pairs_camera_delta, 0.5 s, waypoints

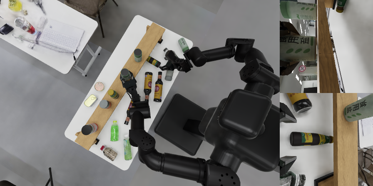R 175 -233 1073, -57 -25 78, 54 -84 12, 76. L -101 -133 967, -38 -84 38, -92 39 -6, 50. Camera 1124, 0 -14 -99

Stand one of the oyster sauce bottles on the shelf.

R: position x=-38 y=-14 z=+49 rotation rx=+0.0 ry=-0.1 rz=+0.0 grip=-1 | L: position x=+3 y=+7 z=-6 rotation rx=-0.2 ry=+0.1 rz=+0.2 grip=+30
